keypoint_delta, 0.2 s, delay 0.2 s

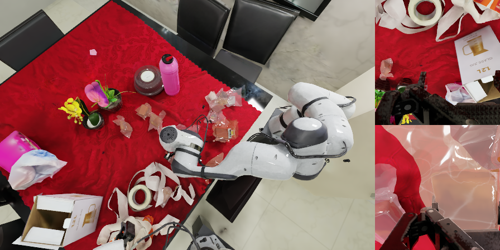R -71 975 180, 0 100 0, -55 0 -84, 65. L -231 635 -157, -37 89 26, -58 0 -82, 87. Camera 1022, 0 95 32, 100 0 0

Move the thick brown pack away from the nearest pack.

R437481517473500470529500531
